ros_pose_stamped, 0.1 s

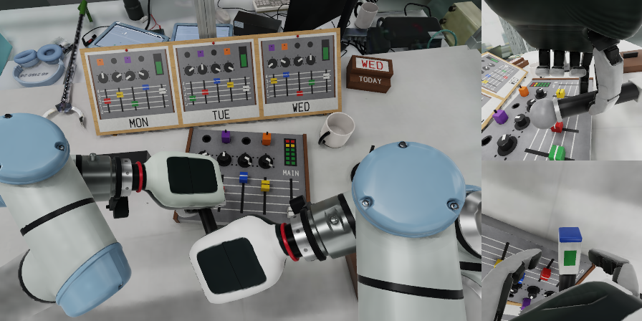R 214 14 210, 27 7 -96, -28 96 0, 55, tips 30 97 209, 31 165 208, 11 102 144, -14 105 142, -31 108 141. L 352 64 167, -2 0 -100, 26 -97 0, 29, tips -29 97 211, -32 141 212, -14 98 148, 10 103 143, 26 109 141. Camera 157 -4 779, 46 -5 -89, -12 -99 0
right_pose: {position: {x: 0.2138, y: 0.0141, z: 0.2097}, orientation: {x: -0.139, y: 0.980, z: 0.018, w: 0.139}}
right_gripper: {position: 0.0553}
right_thumb: {thumb_x: 0.0298, thumb_y: 0.0972, thumb_z: 0.2088}
right_index: {index_x: 0.0310, index_y: 0.1654, index_z: 0.2085}
right_middle: {middle_x: 0.0109, middle_y: 0.1022, middle_z: 0.1441}
right_ring: {ring_x: -0.0140, ring_y: 0.1046, ring_z: 0.1422}
right_little: {little_x: -0.0314, little_y: 0.1079, little_z: 0.1413}
left_pose: {position: {x: 0.3521, y: 0.0643, z: 0.1674}, orientation: {x: 0.991, y: 0.132, z: -0.009, w: 0.001}}
left_gripper: {position: 0.0294}
left_thumb: {thumb_x: -0.0294, thumb_y: 0.0974, thumb_z: 0.2114}
left_index: {index_x: -0.0317, index_y: 0.1411, index_z: 0.2121}
left_middle: {middle_x: -0.0145, middle_y: 0.0978, middle_z: 0.1479}
left_ring: {ring_x: 0.0097, ring_y: 0.1034, ring_z: 0.1433}
left_little: {little_x: 0.0264, little_y: 0.1087, little_z: 0.1408}

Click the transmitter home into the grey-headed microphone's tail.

right_pose: {position: {x: 0.1825, y: -0.0202, z: 0.2081}, orientation: {x: -0.134, y: 0.988, z: 0.012, w: 0.073}}
right_gripper: {position: 0.0634}
right_thumb: {thumb_x: 0.0296, thumb_y: 0.0978, thumb_z: 0.2085}
right_index: {index_x: 0.0309, index_y: 0.1646, index_z: 0.2084}
left_pose: {position: {x: 0.3521, y: 0.0642, z: 0.1675}, orientation: {x: 0.991, y: 0.132, z: -0.008, w: 0.001}}
left_gripper: {position: 0.0000}
left_thumb: {thumb_x: -0.0296, thumb_y: 0.0971, thumb_z: 0.2116}
left_index: {index_x: -0.0316, index_y: 0.1408, index_z: 0.2120}
left_little: {little_x: 0.0264, little_y: 0.1087, little_z: 0.1406}
